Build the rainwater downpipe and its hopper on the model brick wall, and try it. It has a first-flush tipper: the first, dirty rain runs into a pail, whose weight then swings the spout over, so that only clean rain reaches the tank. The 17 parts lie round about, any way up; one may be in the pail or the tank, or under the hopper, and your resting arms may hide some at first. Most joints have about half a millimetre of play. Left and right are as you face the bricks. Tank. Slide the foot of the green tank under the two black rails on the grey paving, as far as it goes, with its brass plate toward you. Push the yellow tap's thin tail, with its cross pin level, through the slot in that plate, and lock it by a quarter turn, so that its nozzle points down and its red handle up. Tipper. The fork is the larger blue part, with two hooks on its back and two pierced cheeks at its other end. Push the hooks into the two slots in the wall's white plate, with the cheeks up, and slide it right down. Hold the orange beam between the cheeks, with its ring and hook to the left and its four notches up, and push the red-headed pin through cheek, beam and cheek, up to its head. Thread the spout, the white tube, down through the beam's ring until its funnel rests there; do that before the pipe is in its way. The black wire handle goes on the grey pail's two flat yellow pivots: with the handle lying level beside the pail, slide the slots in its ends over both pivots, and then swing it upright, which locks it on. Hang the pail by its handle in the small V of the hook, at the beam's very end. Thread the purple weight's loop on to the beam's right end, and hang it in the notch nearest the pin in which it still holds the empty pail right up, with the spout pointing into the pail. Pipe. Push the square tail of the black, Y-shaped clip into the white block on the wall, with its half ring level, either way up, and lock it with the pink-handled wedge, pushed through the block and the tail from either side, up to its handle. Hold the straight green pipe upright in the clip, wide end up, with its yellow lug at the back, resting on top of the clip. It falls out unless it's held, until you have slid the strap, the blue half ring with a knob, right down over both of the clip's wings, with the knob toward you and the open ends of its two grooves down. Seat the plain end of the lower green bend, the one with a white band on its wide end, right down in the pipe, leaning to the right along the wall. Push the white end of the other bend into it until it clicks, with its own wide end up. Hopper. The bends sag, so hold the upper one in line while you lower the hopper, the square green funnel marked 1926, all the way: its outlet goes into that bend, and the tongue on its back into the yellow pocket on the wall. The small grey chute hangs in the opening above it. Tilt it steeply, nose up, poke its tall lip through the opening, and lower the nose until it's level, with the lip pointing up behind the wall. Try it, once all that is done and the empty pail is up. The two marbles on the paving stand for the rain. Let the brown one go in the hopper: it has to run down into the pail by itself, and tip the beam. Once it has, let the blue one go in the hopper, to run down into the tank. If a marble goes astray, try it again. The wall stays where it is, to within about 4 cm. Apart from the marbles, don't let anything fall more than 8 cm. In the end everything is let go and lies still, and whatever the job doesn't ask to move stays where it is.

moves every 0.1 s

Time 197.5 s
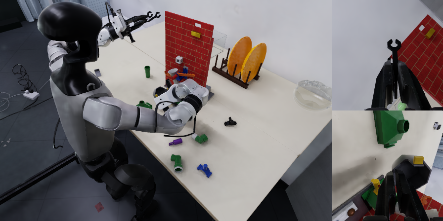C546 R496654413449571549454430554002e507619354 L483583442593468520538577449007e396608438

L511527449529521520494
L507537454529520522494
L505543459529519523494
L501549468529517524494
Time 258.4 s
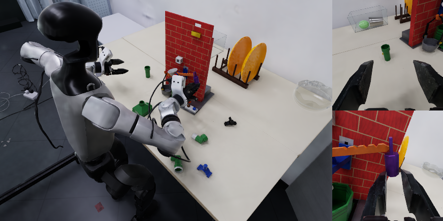C546 R532638419565494576572471437019e506625340 L454642457585526547544515412059e379606425

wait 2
R500500500
R501500499
hold
R502499499501498500490
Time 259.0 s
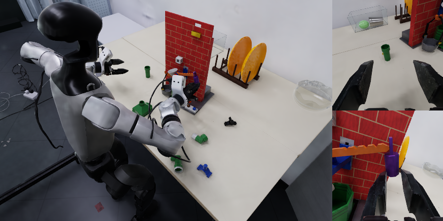C546 R532638419564494577573471438019e506625339 L454642457585526547544515412059e379606425

R502499499
R502500498
R502500498
R502501498
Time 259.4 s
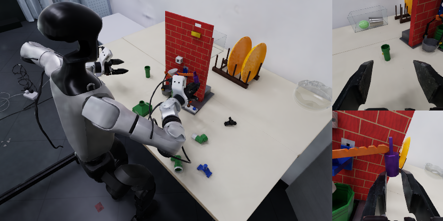C546 R532637419562494578574472439019e506624339 L454642457585526547544515412059e379606425

R502500499
R502500499
R501500499
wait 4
R500500500499500500490
hold
R500500500499500500490
hold
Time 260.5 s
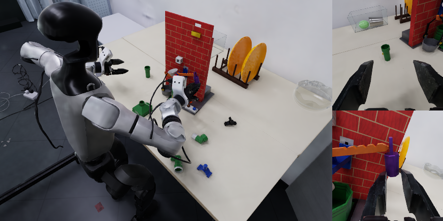C546 R532638419563494578573470439019e506624339 L454642457585526547544515412059e379606425

R499499501
R499499502499500500490
R498500502
R498502502
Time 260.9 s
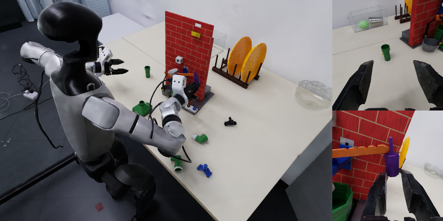C546 R532637419563495577573470438019e506624339 L454642457585526547544515412059e379606425

R496503503
R494504505
R494504504
R494504505
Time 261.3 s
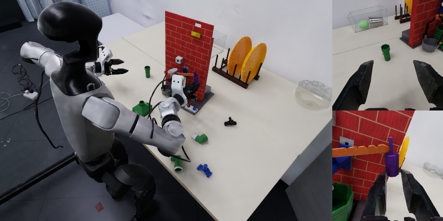C546 R532638419564494576572471437019e506625340 L454642457585526547544515412059e379606425

R500500500500500500490
hold
hold
hold
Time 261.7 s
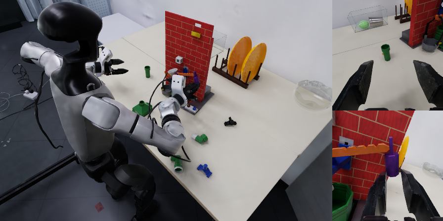C546 R532638419565494576572470437019e506625340 L454642457585526547544515412059e379606425

hold
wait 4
R500499499
R500499498499499500490
R500498497499498499490
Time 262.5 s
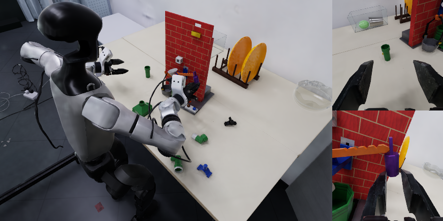C546 R532637419564495577573470438019e506624339 L454642457585526547544515412059e379606425

R501499497
hold
hold
hold
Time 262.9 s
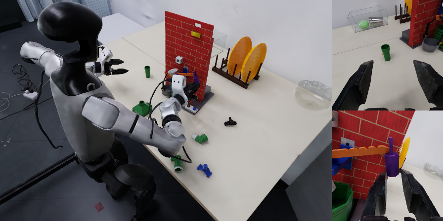C546 R532637419563495578573470439019e506624338 L454642457585526547544515412059e379606425

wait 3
R501500500
R502501500500499500490
R502501500
hold
hold
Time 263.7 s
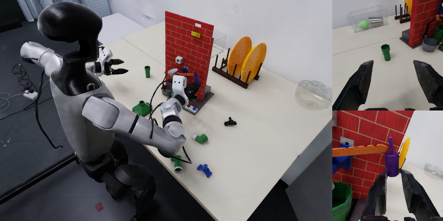C546 R532637419562495578574470440019e506624338 L454642457585526547544515412059e379606425

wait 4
R500501501
R499501501
R498501502
R496502503
R495502503
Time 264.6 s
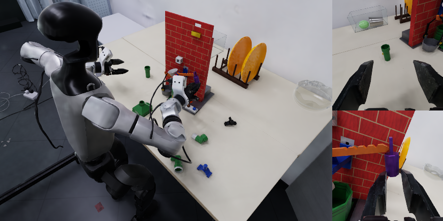C546 R532637419562494578574469440019e506624339 L454642457585526547544515412059e379606425

R495503504
R494504505
R494504505
R496503503
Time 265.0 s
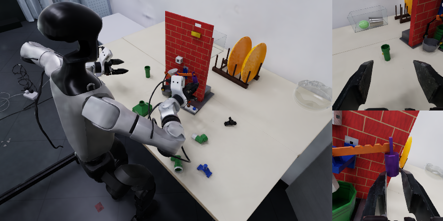C546 R531638420562495578574470440019e506625340 L454642457585526547544515412059e379606425

R498501502
R498501502
R498501502
R498501502
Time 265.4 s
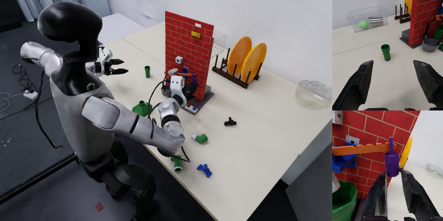C546 R530639420562495578574470440019e506625340 L454642457585526547544515412059e379606425

hold
hold
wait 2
R499499500499501500490
R499500500498502501490
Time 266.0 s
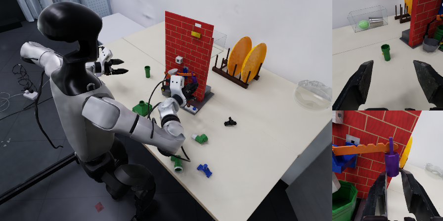C546 R530639421562495578573469439019e506625340 L454642457585526547544515412059e379606425

R496501501
R495504503
R494504504
R495503504
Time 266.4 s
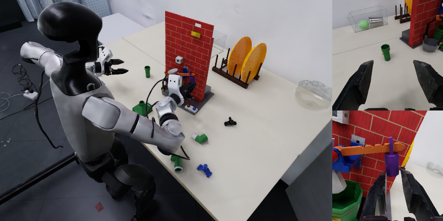C546 R528639422563497578573469439019e505626342 L454642457585526547544515412059e379606425

R497503503
R496503504
R495503504
R495503503
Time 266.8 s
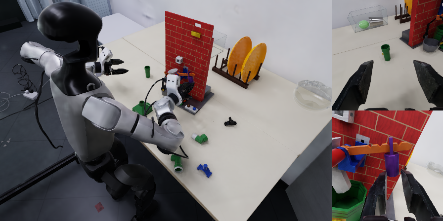C546 R527640423563497577573469439019e505627343 L454642457585526547544515412059e379606425

R495503504
R495503504
R494504504
R495503503
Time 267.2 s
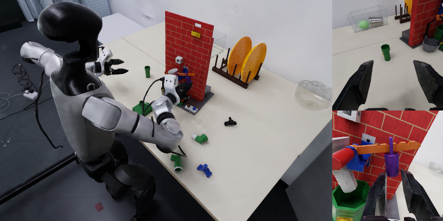C546 R525641424563497577573469439019e504628345 L454642457585526547544515412059e379606425

R495503504
R495503504
R494504505
R496503503
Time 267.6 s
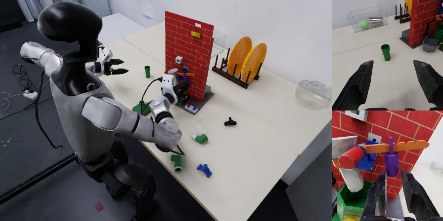C546 R523642426563497577573469439019e504629346 L454642457585526547544515412059e379606425

R498502502
hold
hold
hold
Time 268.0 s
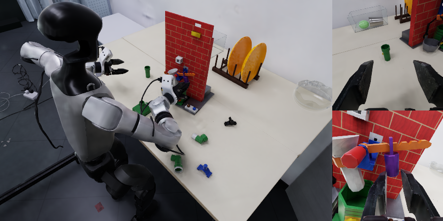C546 R523643426563496577573469439019e503629347 L454642457585526547544515412059e379606425

hold
R500503500500500501490
R501507499501500502490
R499507500504500506490
R498508500506499509490
